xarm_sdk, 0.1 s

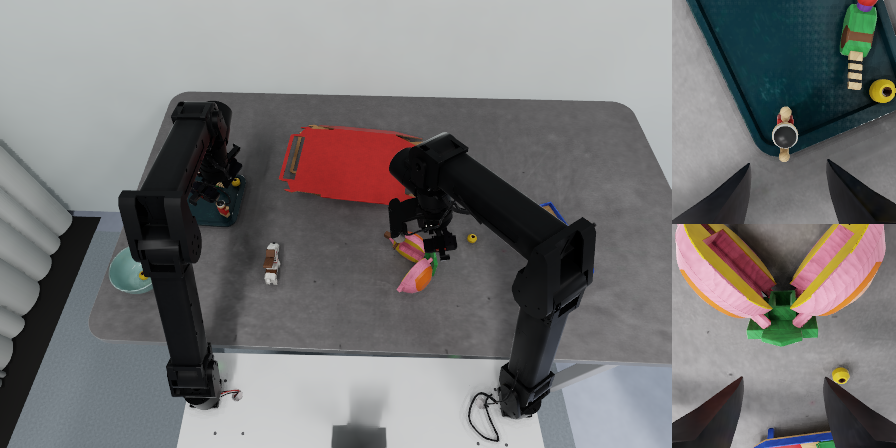R 289 -163 136, -2 -26 -97, 100 3 -3, 46. L 420 326 108, 7 16 -98, 90 -43 0, 44. Camera -137 34 872, 53 2 -85, 3 -100 -1
right.set_servo_cartesian([289.1, -163.4, 135.9, -178.5, 15.0, 92.1])
right.set_gripper_position(445)
left.set_servo_cartesian([419.6, 326.1, 108.4, -179.9, -10.1, 64.3])
left.set_gripper_position(422)

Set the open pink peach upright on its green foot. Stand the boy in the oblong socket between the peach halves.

right.set_servo_cartesian([285.2, -156.5, 134.8, -177.3, 14.6, 95.5])
right.set_gripper_position(450)
left.set_servo_cartesian([419.5, 326.1, 108.5, -179.9, -10.0, 64.3])
left.set_gripper_position(409)
